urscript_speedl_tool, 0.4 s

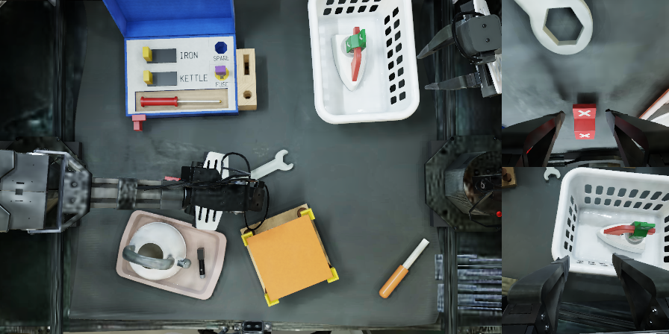R 304 668 198, -63 77 -14, -21 1 98, 50. L -140 832 -7, -49 87 7, -15 -1 -99, 47. Camera 857, -1 100 4, 100 1 0

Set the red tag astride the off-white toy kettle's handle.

speedl(in_tool([0.000, 0.000, 0.000, 0.00, 0.00, 0.00]), a=5) # right
rq_move(54) # right
speedl(in_tool([0.001, 0.001, -0.002, 0.00, 0.00, 0.00]), a=5) # left
rq_move(72) # left
